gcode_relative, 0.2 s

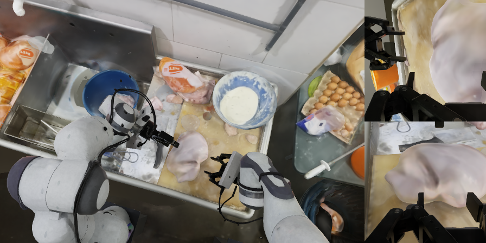R 339 -38 382, 13 75 -64, 98 -17 0, 60. L 378 132 387, -16 -84 -51, 8 51 -86, 88. Camera 154 30 1518, 29 8 -95, 27 -96 0

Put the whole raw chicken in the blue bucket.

T1 G91 G1 X0.0 Y0.0 Z0.0 A0.0 B0.0 C0.0 S60.2
T2 G91 G1 X0.0 Y0.0 Z0.0 A0.1 B0.0 C-0.1 S88.2
